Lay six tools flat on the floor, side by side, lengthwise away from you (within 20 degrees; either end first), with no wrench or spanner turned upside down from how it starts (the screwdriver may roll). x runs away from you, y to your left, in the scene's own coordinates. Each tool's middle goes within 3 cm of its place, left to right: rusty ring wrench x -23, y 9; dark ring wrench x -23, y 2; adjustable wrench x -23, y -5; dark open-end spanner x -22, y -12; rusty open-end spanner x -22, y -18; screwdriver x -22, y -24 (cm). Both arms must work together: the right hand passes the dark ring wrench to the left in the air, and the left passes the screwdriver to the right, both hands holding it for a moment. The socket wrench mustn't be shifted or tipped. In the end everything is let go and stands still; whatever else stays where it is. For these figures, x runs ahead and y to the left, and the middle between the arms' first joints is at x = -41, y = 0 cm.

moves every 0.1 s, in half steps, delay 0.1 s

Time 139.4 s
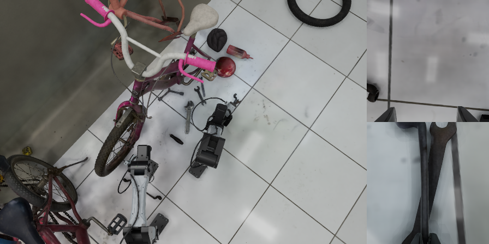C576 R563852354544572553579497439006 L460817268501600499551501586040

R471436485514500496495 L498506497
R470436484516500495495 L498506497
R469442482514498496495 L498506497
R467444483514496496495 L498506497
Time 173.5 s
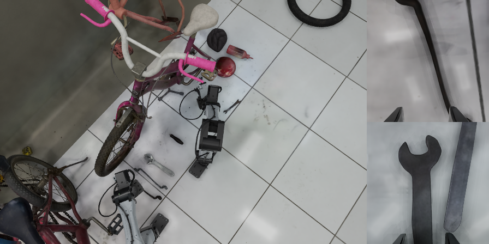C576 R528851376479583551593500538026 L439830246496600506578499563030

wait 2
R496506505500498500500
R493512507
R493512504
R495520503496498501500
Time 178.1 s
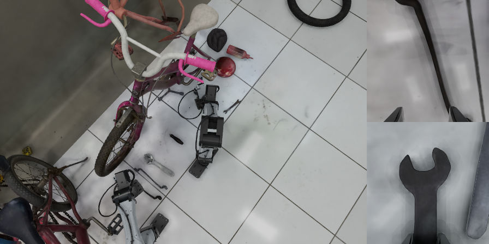C576 R525853374477586545591503540016 L439830246496600506578499563030

R510426465514494500490
R494440454512490500490
R482450450513488501490
R470460450513486501490
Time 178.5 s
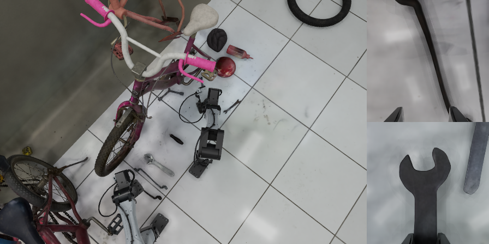C576 R526847366477586546591502541016 L439830246496600506578499563030

R463468450513486501490
R458472451510484501490
R453474450508484502490
R451476451511484502490
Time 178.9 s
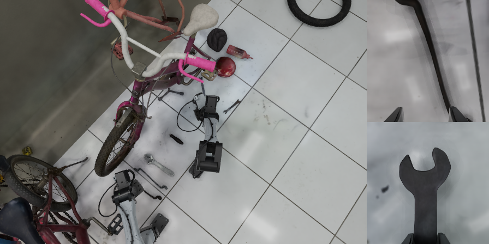C576 R522845356475585546589502546016 L439830246496600506578499563030

R453478450511484502490
R454480449508486502490
R454480449507488503490
R456482450508490502490
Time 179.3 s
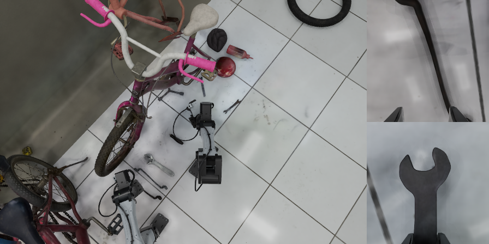C576 R514844347470584544584501555016 L439830246496600506578499563030

R460484450508492502490
R463486450507494500490
R466486451506496501490
R467486453506496501490
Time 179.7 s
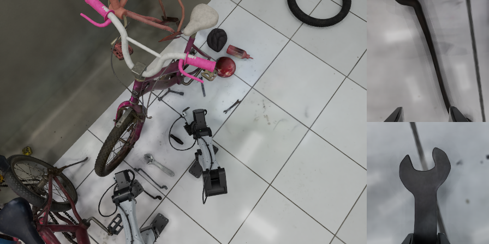C576 R506844337465584543579501562016 L439830246496600506578499563030

R467488453506498501490
R467488453507498500490
R468490454507500500490
R470490455506502501490
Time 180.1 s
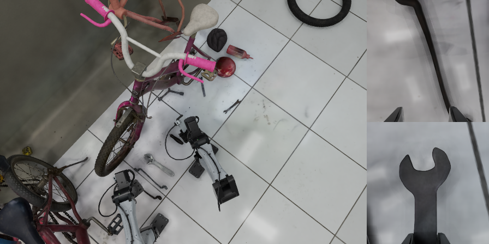C576 R499843327461583540573501569016 L439830246496600506578499563030

R472490456506504501490
R474492457506506501490
R474490460507508503490
R473490463508508505490
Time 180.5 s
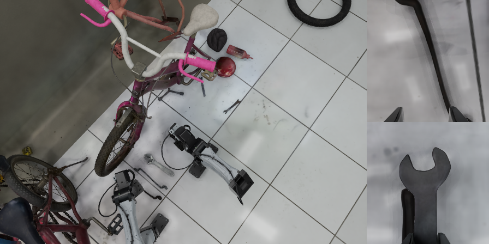C576 R492844316458583536566500575016 L439830246496600506578499563030

R472488464508510505490
R472490464506510506490
R473492465505512504490
R466488467506512506490
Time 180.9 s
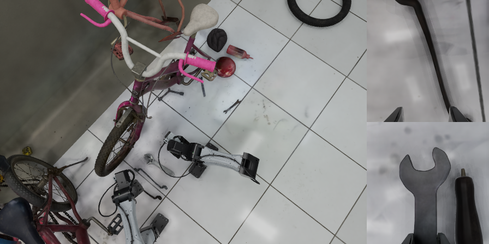C576 R486845305457584533560499580016 L439830246496600506578499563030

R459482467507510510490
R451478465506508513490
R444474465505508516490
R443482468505508518490
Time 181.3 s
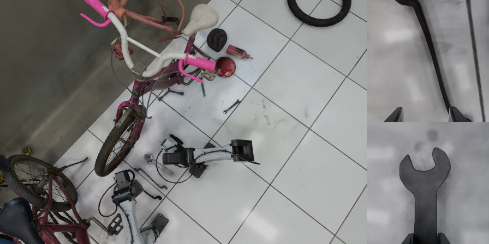C576 R483849298461586531557496582016 L439830246496600506578499563030

R449488473503506519490
R460488483504506517490
R471494493504506514490
R476498499504506514490
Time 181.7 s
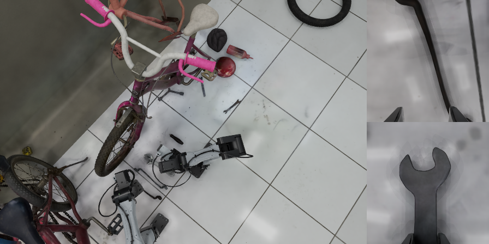C576 R478852291460586531556497583016 L439830246496600506578499563030

R482500502505506511490
R492504505504504507490
R491502504505504508490
R488502503505502508490
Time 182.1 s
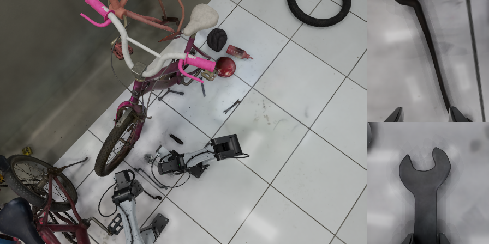C576 R476855290458585531557498582016 L439830246496600506578499563030

R491496504505502508490
R496502505505502504490
R501506504
R501504504
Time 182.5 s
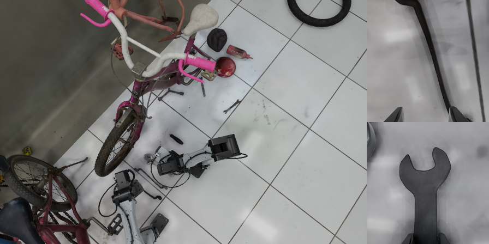C576 R474855290456584532557499582016 L439830246496600506578499563030

R505504504
R502500503
R503500505
R502500503
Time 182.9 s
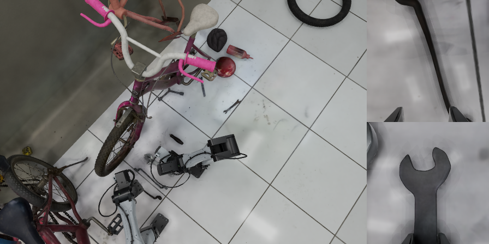C576 R474855290455583532558500582016 L439830246496600506578499563030

R504500502
R505500504
R504500502
R505500504501502502539
R505500504501502502539
R504502502501500502527
R503504498
R505504497
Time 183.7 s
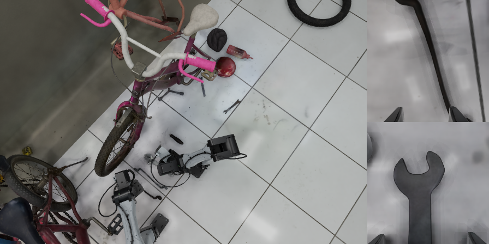C576 R474855291455582534559499581053 L439830246496600506578499563030

R505504497
R505504497
R505498497
R505490497
R505448497
R499406496
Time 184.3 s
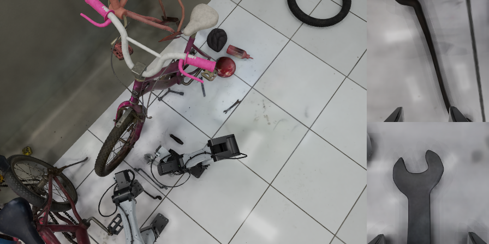C576 R475855291457584534559497581054 L439830246496600506578499563030

R494402506495508508500
R489412517494518516500
R512442533492526510494
R523456542491532508494
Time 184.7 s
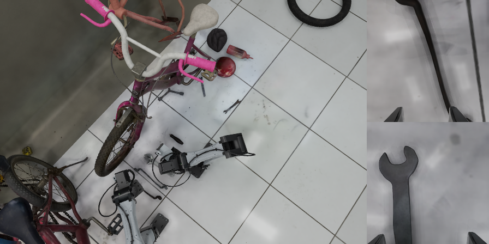C576 R481846293464586536561493579052 L439830246496600506578499563030

R524458544490534511494
R524460544492534510500
R525462546492534510500
R528464546494534509500
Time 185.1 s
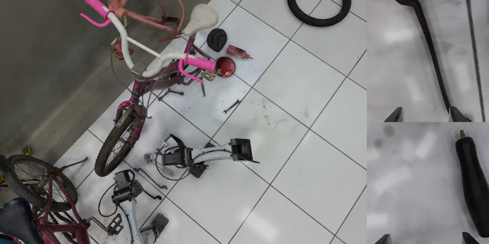C576 R490845301474589538575493566046 L439830246496600506578499563030

R530464545494530509495
R531464547495528508495
R531464547495526508500
R533466547496524505500
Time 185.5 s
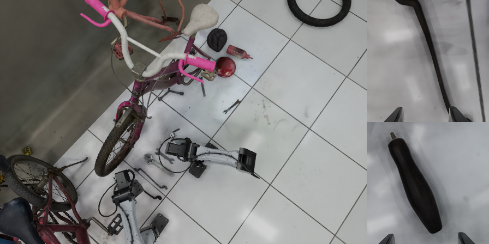C576 R498844308483591539588496548041 L439830246496600506578499563030

R533466547497522507500
R534466549497520507500
R536466548499518506500
R536466548499516506500
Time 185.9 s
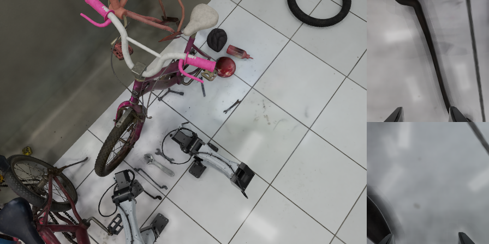C576 R506844314492593537595496531041 L439830246496600506578499563030

R537466550501516504500
R538466551501518504500
R541468555502518503500
R540466558503518505500
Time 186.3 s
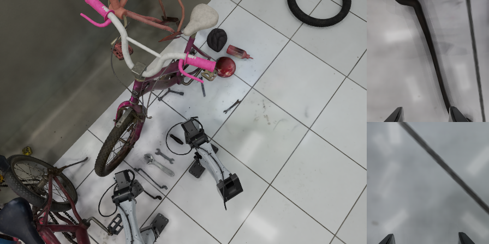C576 R515843320499595532599497514041 L439830246496600506578499563030

R541466559505518504500
R545466561505520504500
R548466562507520503500
R550466563507522503500
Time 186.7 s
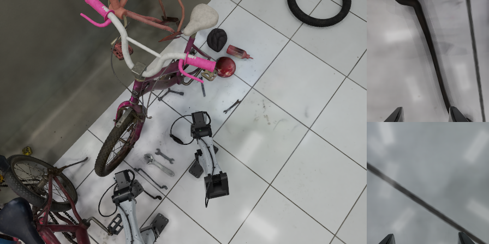C576 R525842327504596527600497495041 L439830246496600506578499563030

R550464563507524503500
R553464563507524503500
R554464565507526500500
R557466565507526500500
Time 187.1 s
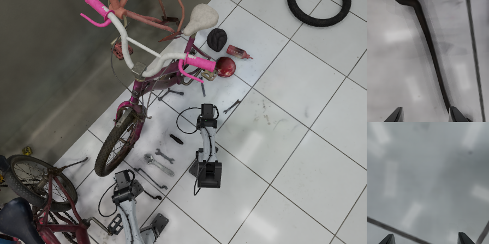C576 R533842333507598521598497479041 L439830246496600506578499563030

R560464566509528499500
R564466566509530499500
R566466564509532499500
R566466564509534499500
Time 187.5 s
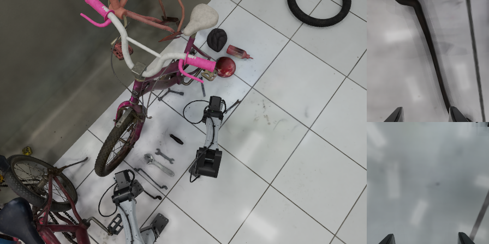C576 R542842340509598517594497465041 L439830246496600506578499563030

R568466563507536500500
R570466564509536499500
R571468561506536498500
R570468557506536498500
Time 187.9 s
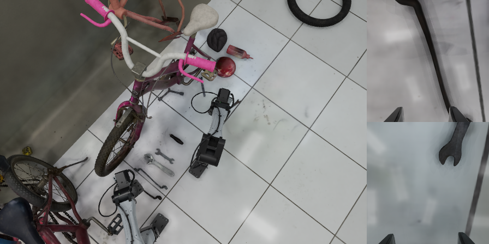C576 R551841348510599513586498449041 L439830246496600506578499563030

R570470557506538498500
R571474554506538498500
R555474540505528497500
R551480534505524497500
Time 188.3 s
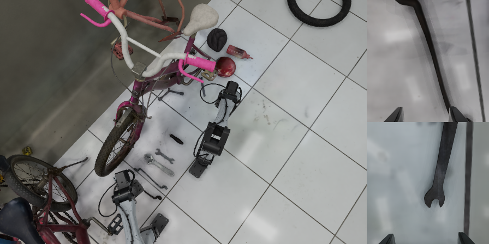C576 R559840355511599511578499437041 L439830246496600506578499563030

R549482535505524497500
R552486535505524497500
R542482528506518494500
R536484522506514494500
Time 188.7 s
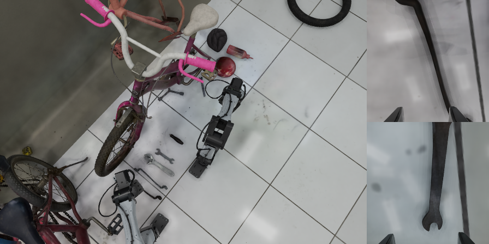C576 R564842360510599508570499428041 L439830246496600506578499563030

R535486520507510493500
R535490520506510494500
R535490520506510494500
R534490523507510493500
